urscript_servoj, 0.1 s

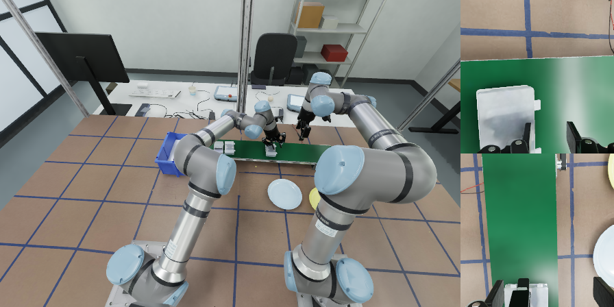R joints 84 -71 80 -100 -91 85, 636 -305 254, 0 0 -100, -100 2 0, 87. L joints -116 -143 -52 -63 67 -27, 676 -221 111, -1 -43 -90, -2 -90 43, 40. Camera -115 29 936, 66 3 -75, 6 -100 2
servoj([1.4686, -1.2465, 1.4031, -1.7390, -1.5833, 1.4864]) # right
rq_move(1) # right
servoj([-2.0243, -2.4983, -0.9030, -1.0935, 1.1728, -0.4774]) # left
rq_move(139) # left

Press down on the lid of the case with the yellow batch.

servoj([1.4670, -1.2458, 1.3966, -1.7333, -1.5828, 1.4847]) # right
rq_move(0) # right
rq_move(140) # left
